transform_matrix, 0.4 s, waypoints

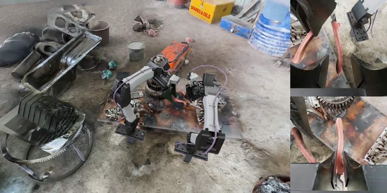R 213 -103 368, 53 61 -59, 76 -66 0, 13. L 170 -26 371, -23 -85 -47, -97 26 2, 48. Camera -552 -68 1095, 67 21 -72, 31 -95 1
right matrix: 0.389 0.755 0.527 0.213 0.444 -0.655 0.611 -0.103 0.807 -0.004 -0.590 0.368; gripper: 0.013
left matrix: -0.106 -0.967 -0.233 0.170 -0.459 0.256 -0.851 -0.026 0.882 0.017 -0.471 0.371; gripper: 0.048

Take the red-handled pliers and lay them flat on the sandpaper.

right matrix: 0.389 0.756 0.527 0.213 0.444 -0.655 0.611 -0.103 0.807 -0.004 -0.591 0.368; gripper: 0.000
left matrix: -0.110 -0.967 -0.232 0.170 -0.458 0.256 -0.851 -0.026 0.882 0.013 -0.471 0.370; gripper: 0.000
